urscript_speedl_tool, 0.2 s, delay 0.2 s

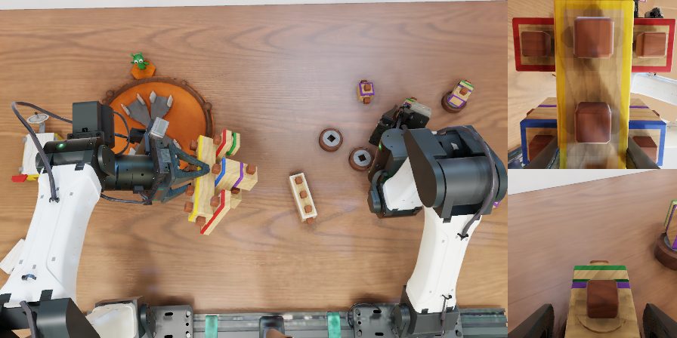R 334 849 414, 43 26 86, 89 0 -45, 54. L -95 683 222, 86 49 14, 44 -85 30, 31. Camera 887, 0 95 32, 100 0 0

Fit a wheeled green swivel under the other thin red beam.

speedl(in_tool([0.000, 0.000, 0.000, 0.00, 0.00, 0.00]), a=5) # right
rq_move(255) # right
speedl(in_tool([0.000, 0.000, 0.000, 0.00, 0.00, 0.00]), a=5) # left
rq_move(255) # left
